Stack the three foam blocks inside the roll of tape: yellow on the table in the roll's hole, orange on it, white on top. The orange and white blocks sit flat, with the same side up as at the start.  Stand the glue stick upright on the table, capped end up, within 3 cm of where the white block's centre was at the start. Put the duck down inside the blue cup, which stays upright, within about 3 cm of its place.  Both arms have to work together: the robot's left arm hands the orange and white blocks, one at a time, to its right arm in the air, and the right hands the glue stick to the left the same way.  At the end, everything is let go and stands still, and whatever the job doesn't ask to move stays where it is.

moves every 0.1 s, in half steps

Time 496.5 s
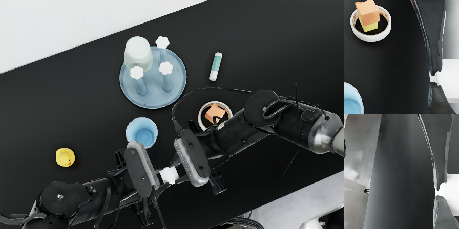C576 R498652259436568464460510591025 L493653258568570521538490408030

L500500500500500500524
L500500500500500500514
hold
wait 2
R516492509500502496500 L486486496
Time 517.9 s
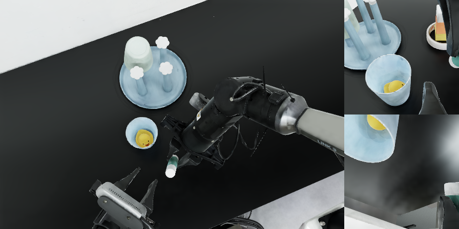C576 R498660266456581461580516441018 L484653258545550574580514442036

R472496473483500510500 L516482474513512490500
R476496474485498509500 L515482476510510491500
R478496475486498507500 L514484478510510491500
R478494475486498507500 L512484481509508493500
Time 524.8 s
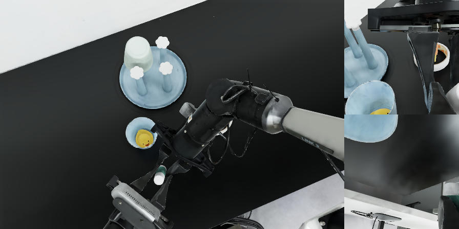C576 R492659261450572452578513439018 L492653260553539575577516438024

L501500503500500500492
L501500503500500500492
L502500501500500500492
L502500501500500500495
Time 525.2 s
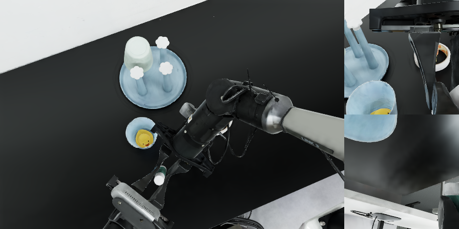C576 R492659261450572452578513439018 L492653261553539575577516438019

L502500501500500500495
L502500501500500500506
hold
hold
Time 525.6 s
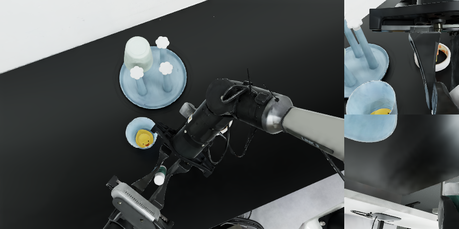C576 R492659261450572452578513439018 L492653261553539576577516438019

hold
R500500500500500500521
R500500500500500500521
R500500500500500500513
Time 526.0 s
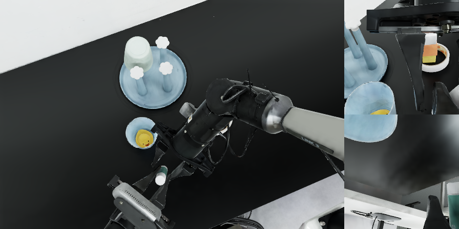C576 R492659261450572452578513439037 L493653261553539575577516438019

hold
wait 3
R510486511 L491496492
R519470521 L486490483
R536458537500504500500 L472500484495500502500
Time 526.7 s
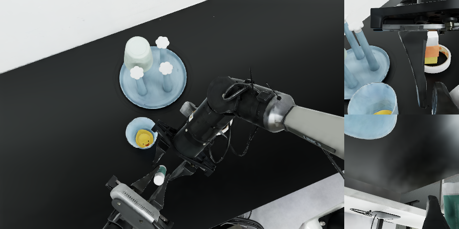C576 R493657262450571451578513439038 L491652260553538576577516438019

R551450554503508499500 L463516484486500503500
R547460548503508499500 L469524487484498502500
R550470552503514499500 L468534497481498503500
R554476556503518499500 L467538510481496503500
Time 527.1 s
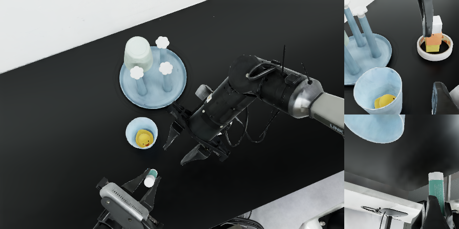C576 R499651270446571455574515434038 L486655260552544573577513438019

R556480557503520499500 L468538514481496503500
R563486556502522496500 L465542515481496505500
R568488553502526496500 L462544516481494505500
R567488551502524496500 L463544515481494503500
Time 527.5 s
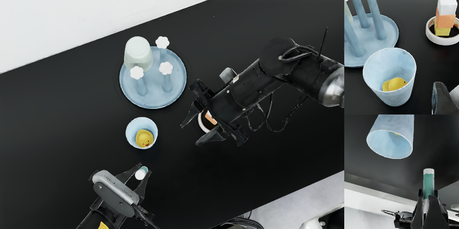C576 R508648280440572464564516425038 L481661263549552570579508439019

R570488550502526496500 L462544512481494503500
R571490548501526498500 L460542511481494503500
R570490541501526498500 L461538509483494504500
R552494527501518498500 L472528505488496503500
